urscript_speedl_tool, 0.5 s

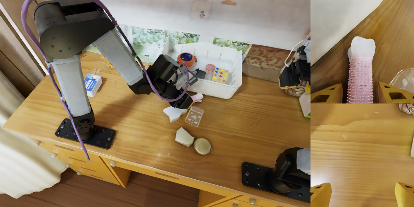R 442 409 356, 3 98 21, 99 0 -17, 65. L 132 540 400, 79 61 7, 34 -33 -88, 34. Camera 560, 1 82 58, 100 -1 0

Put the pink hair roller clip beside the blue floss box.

speedl(in_tool([0.000, 0.000, 0.000, 0.00, 0.00, 0.00]), a=5) # right
rq_move(76) # right
speedl(in_tool([0.005, 0.004, -0.005, 0.00, 0.01, 0.00]), a=5) # left
rq_move(255) # left
